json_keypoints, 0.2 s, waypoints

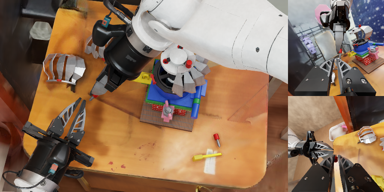R 417 101 190, -26 61 -75, 86 -21 -47, 10. L 394 142 171, 90 -43 -4, -40 -80 -45, 6. Camera 95 19 924, 39 -1 -92, -2 -100 0
{"right": {"points": [447.9, 28.3, 280.5, 403.8, 104.4, 197.4, 429.7, 97.9, 183.3]}, "left": {"points": [286.0, 193.8, 175.9, 389.2, 131.9, 165.3, 399.6, 152.9, 177.1]}}

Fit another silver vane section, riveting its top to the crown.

{"right": {"points": [448.9, 16.2, 288.3, 409.1, 91.4, 203.0, 426.3, 87.1, 193.6]}, "left": {"points": [291.7, 191.8, 172.9, 396.3, 132.9, 160.6, 406.2, 153.8, 172.1]}}
